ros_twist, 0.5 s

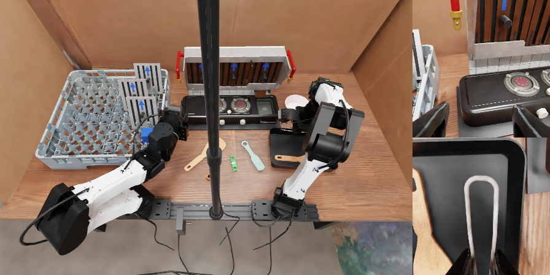R 308 -348 110, 6 8 -100, 99 -12 5, 15. L 294 118 223, 96 -21 -20, -21 -98 1, 48. Camera -196 12 880, 52 1 -86, 1 -100 -1

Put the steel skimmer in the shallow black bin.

right_twist: {linear: {x: -0.023, y: -0.002, z: -0.074}, angular: {x: -0.01, y: 0.10, z: 0.06}}
right_gripper: {position: 0.000}
left_twist: {linear: {x: 0.052, y: -0.104, z: 0.006}, angular: {x: 0.01, y: 0.04, z: 0.08}}
left_gripper: {position: 0.048}
